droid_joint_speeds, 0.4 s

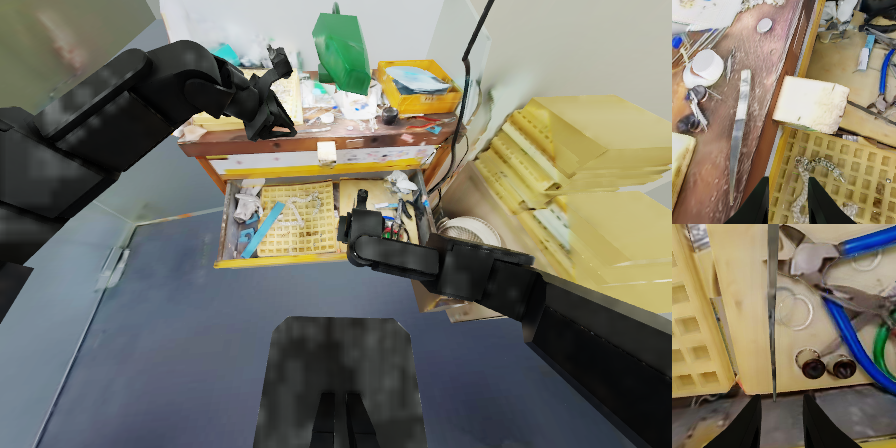R joints -36 13 79 -101 -26 -85 83, 477 -27 80, 34 3 -94, -9 -99 -7, 22. L joints 61 -45 -55 98 62 -27 -57, 607 129 327, 42 -57 -70, -90 -35 -25, 20. Torso joints 109. Base. Camera 219 21 567, 52 1 -85, 2 -100 0

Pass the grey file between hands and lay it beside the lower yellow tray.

[0.04, -0.02, -0.05, 0.06, -0.22, 0.06, -0.25, 0.78, -0.01, 0.00, 0.00, 0.00, 0.00, 0.00, 0.00, 0.78, 0.000, 0.000, 0.000, 0.000]
